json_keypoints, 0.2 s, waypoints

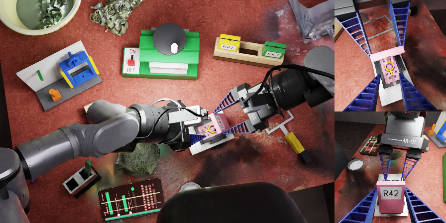R 331 -122 89, -23 84 -48, 96 26 0, 54. L 327 -80 56, -1 -78 -63, -100 2 0, 40. Camera 133 36 1120, 23 -3 -97, -12 -99 0
{"right": {"points": [359.1, -223.7, 146.8, 295.9, -132.2, 88.8, 367.1, -112.8, 88.7]}, "left": {"points": [329.1, 13.4, 131.1, 297.4, -79.2, 55.5, 357.3, -80.3, 55.5]}}

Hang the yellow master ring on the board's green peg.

{"right": {"points": [359.2, -223.9, 146.6, 315.5, -126.8, 88.7, 347.5, -118.1, 88.7]}, "left": {"points": [333.2, 9.9, 127.5, 298.2, -81.5, 51.6, 358.8, -84.6, 51.7]}}
